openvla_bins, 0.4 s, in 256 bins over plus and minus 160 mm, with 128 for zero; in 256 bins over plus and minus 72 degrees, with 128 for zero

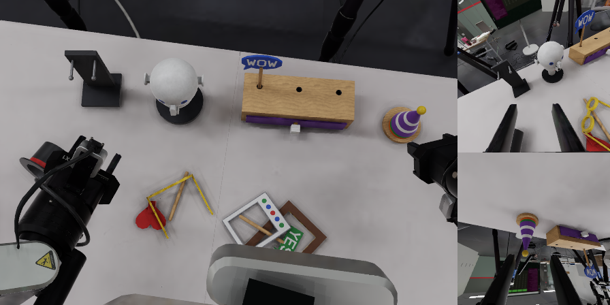R 357 -16 818, -14 -38 92, -97 23 -5, 53. L -229 2 804, 24 -70 67, 87 46 17, 54. Camera 934, 0 -24 -97

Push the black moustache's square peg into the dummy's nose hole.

128 128 128 128 128 128 156 127 135 120 115 119 185 181
